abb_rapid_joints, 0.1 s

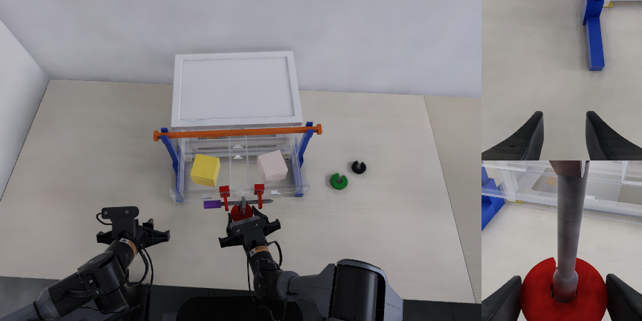R joints 71 106 -34 71 -52 -23, 229 0 93, 82 32 -47, 35 -94 -1, 62. L joints -55 44 -21 36 55 -72, 174 249 157, 60 3 -80, 7 -100 2, 31. Camera 10 -6 937, 41 2 -91, 5 -100 0
T_ROB_R: MoveAbsJ [71.5,105.9,-33.9,70.5,-52.1,-23.3], vmax, fine, tool0;
T_ROB_R: g_MoveTo 61.9;
T_ROB_L: MoveAbsJ [-54.8,43.5,-21.0,36.1,54.7,-71.7], vmax, fine, tool0;
T_ROB_L: g_MoveTo 30.6;

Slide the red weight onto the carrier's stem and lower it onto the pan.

T_ROB_R: MoveAbsJ [71.8,106.2,-33.1,70.0,-53.2,-22.4], vmax, fine, tool0;
T_ROB_R: g_MoveTo 20.6;
T_ROB_L: g_MoveTo 31.6;
